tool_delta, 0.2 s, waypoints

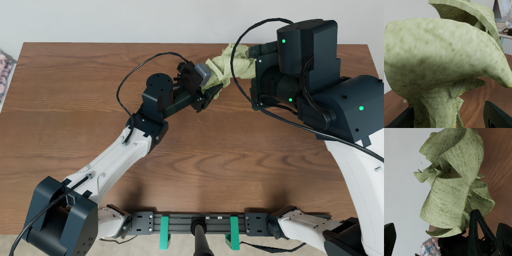R 143 408 283, -20 69 70, 19 72 -66, 85. L 66 509 324, 81 12 57, 58 -2 -81, 55. Camera 792, 1 94 34, 100 -1 0

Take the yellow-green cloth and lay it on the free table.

R546519462502510506505 L495483464506492508460
